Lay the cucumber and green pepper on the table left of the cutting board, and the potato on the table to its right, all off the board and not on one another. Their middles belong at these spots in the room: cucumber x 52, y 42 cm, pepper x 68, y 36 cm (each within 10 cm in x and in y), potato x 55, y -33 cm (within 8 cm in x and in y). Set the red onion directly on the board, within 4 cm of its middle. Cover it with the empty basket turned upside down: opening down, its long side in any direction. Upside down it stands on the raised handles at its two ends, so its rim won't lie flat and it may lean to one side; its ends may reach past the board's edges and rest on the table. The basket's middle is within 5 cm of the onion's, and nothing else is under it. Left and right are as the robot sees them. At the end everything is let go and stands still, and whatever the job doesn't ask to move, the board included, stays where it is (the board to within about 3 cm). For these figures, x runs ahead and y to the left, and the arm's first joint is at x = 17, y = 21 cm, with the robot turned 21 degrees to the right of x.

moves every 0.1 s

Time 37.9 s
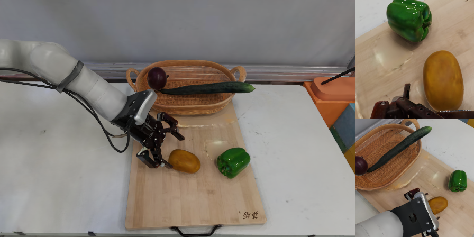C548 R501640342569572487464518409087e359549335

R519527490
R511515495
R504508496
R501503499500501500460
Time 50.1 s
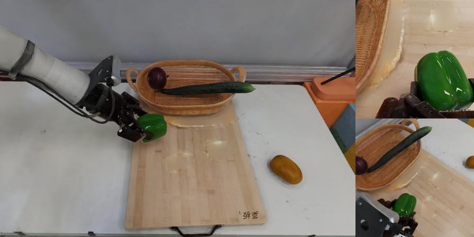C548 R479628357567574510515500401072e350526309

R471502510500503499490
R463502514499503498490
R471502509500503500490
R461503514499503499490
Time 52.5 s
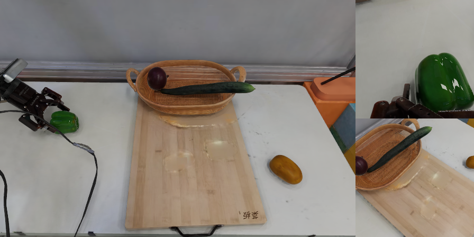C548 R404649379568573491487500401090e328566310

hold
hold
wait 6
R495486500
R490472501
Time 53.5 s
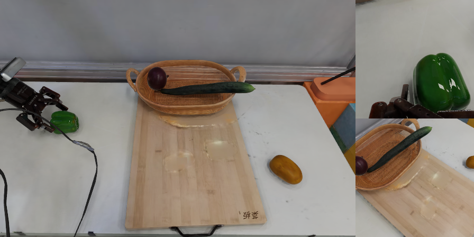C548 R402646379568573490487499401092e328565310

R497451503502500500475
R506438503502501500475
R523434501503502499483
R535438499504502499500
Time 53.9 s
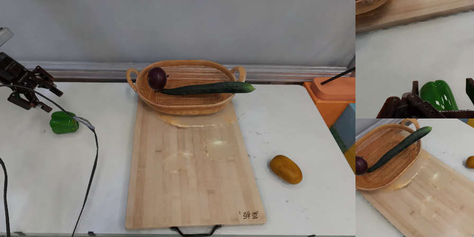C548 R406626379568573491486500401067e330557309

R542442497504503499500
R545443498504502499500
R550451501504502499500
R555457503504503499500
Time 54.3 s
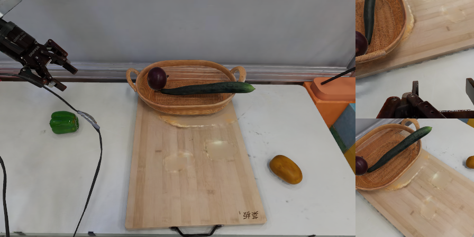C548 R427602379570571493483506402067e338544310

R560469508503503500500
R564478511503503500500
R566491514503502500500
R567499515502502500500
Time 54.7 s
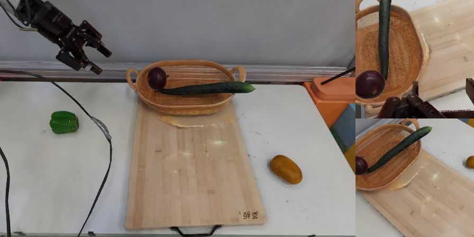C548 R453593385571571494481511403067e351534318

R566508518502502500500
R565514521502502500500
R563521523502502500500
R561526524502503500500
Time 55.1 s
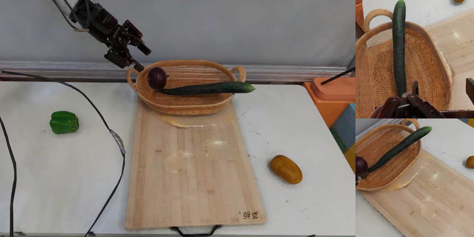C548 R479598394571570495478515404067e368532330

R558533526502503500500
R556537528502502500500
R552540527502502500500
R549541526502502499500
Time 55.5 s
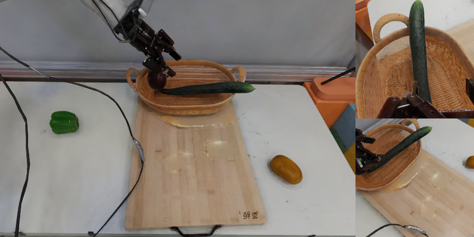C548 R499609404572570496475519405067e385537342

R537535521
R527528515
R514514508
R506505502
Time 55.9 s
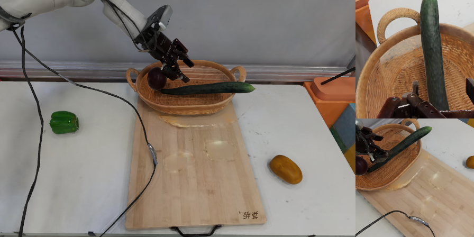C548 R510620411572569495475520405067e396545349

hold
R501498501
hold
hold
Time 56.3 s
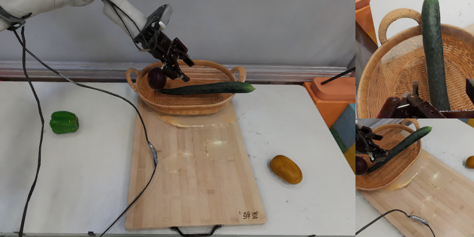C548 R510620411572569496475520405067e396545349

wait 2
R509509498501501500500
R519519496
R529530494
R534536494499502500500
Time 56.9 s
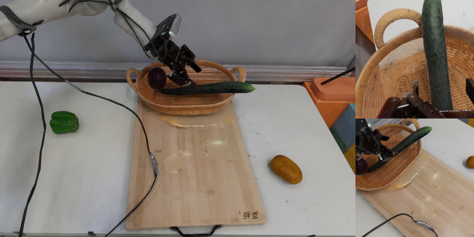C548 R517626411572569496475522406067e399547351

R530531494
R523526496
R512513499
R505506500
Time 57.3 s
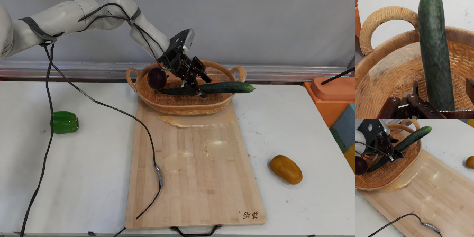C548 R527636409572569494473520406067e407553354

R502501501500500500460
R501500500500500500460
R500500499500500500460
R500500500500500500464
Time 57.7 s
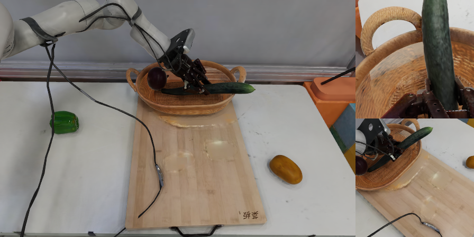C548 R527636409572569494473521406033e407553354

R500501500500500500467
R499501500500500500468
R500500500500500500468
R504496493
R508491487
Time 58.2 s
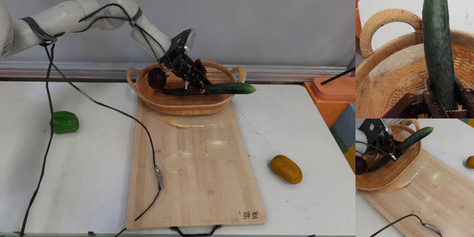C548 R528635408572569494473520406033e407551353

R509476485
R508463488
R505452494
R502448497
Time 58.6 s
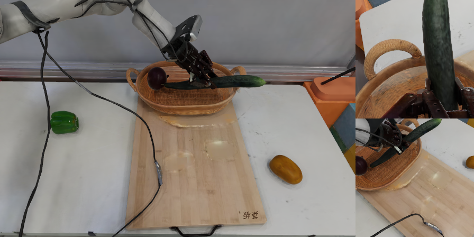C548 R531621403572569493473520406033e408543350

R501453501
R502459501
R501478500
R501491500
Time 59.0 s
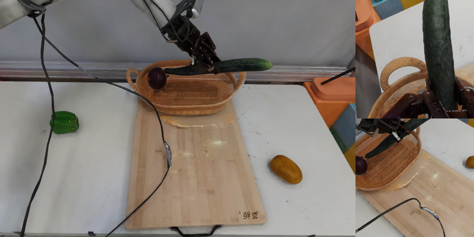C548 R531608403572569494473521406033e409537347

hold
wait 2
R487500494500499501490
R475501488501499502490
R457499481501499503490
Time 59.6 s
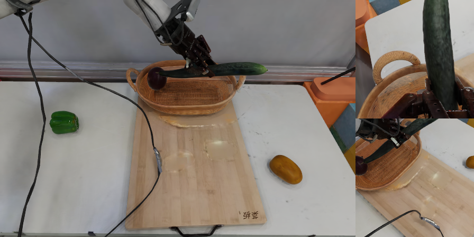C548 R525609399570571495473520406033e402534344

R447497476501499503490
R441496472501498503490
R440495472501498503490
R439495471502499503490
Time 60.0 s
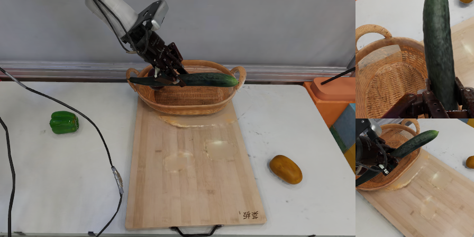C548 R501610388566575497473519406033e381527333

R440495472502499502490
R440495471501498502490
R440495471501498503490
R441495470502499503490
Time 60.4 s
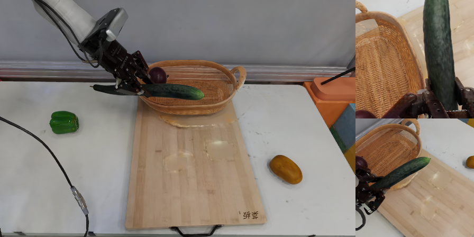C548 R477610375562578499474519405033e361525319

R442495471502499503490
R442499471501498502490
R442501471501498502490
R443507470502499503490
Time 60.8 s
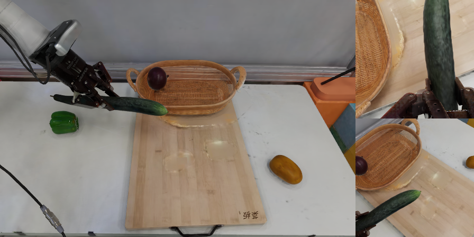C548 R455611365558581501475519405033e344529305

R444511471502499503490
R447517472502499502490e455541465
R449522473502499502490e456550467
R454528474501499502490
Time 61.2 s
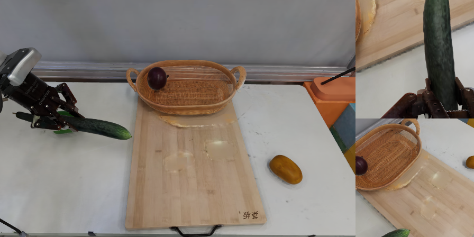C548 R429622352552585503476519405033e326545289

R463527479501499501490
R478518486
R482516489502500500490
R483517491
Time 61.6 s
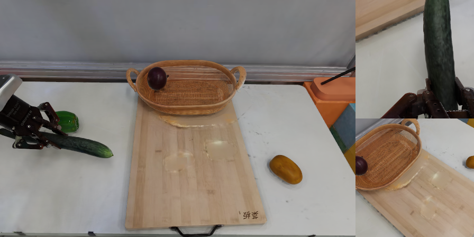C548 R418632345551586504476519405033e318559280

R482518490501500501490
R483518491
R483527492501499501490
R490520496
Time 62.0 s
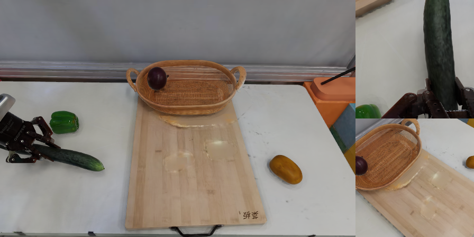C548 R411641342549587505476519405033e315562273

R490527494
R493531497
R496532496
R500517499
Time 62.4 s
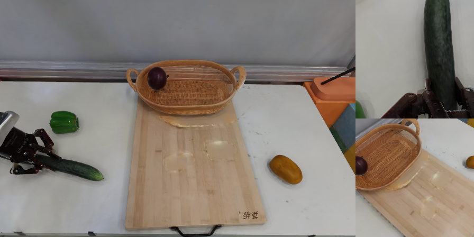C548 R408653341549587506477519405033e315561270

R501507499
R501503499500500501530
R500503499500500501530
R500502499500501500526
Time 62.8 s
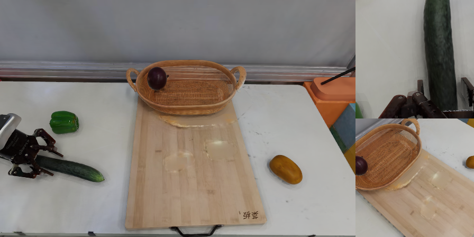C548 R408654341548587506477519405055e315561270

R501501499500500500507
hold
hold
hold
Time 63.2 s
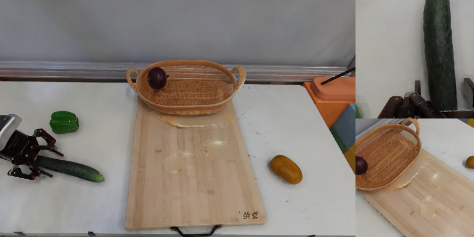C548 R409654340548587506477519405062e315561270

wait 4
R497486500
R495472499
R501462508503500501530
R505470511503500502530
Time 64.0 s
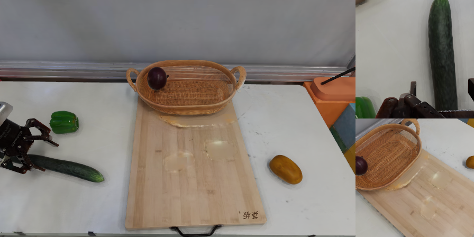C548 R409643342547588508477521405080e315560270

R509472513503500502520
R509476510
R511477514503500502500
R515479516503500503500
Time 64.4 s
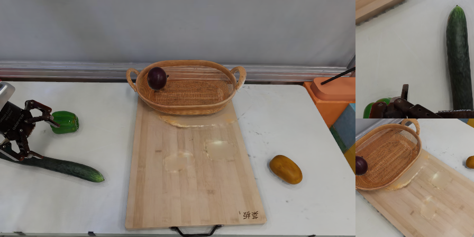C548 R413632347545589512477524406092e317557276

R517477519504500503500
R516480517503500503500
R521479524503499504500
R518487520502499504500
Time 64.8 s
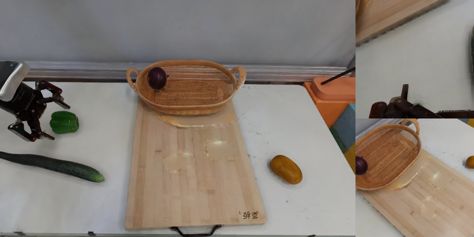C548 R421622356542589517476529407092e325544283

R524483528504499505500
R534483539506499506500
R541484548507499507500
R543495548506499507500
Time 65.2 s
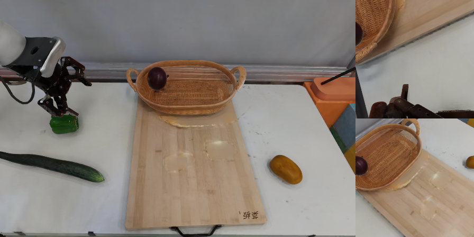C548 R435615373535590527476536410092e342524293

R544501550506499507500
R544506549506500507500
R544508549506500507500
R545510549506499507500
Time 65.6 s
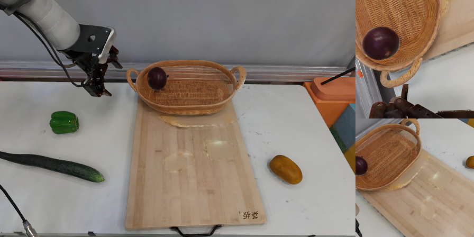C548 R453615394527589536474543413092e368511307

R545512550507499507500
R544514548507500506500
R542515546506500506500e565502531
R533514536504499505500
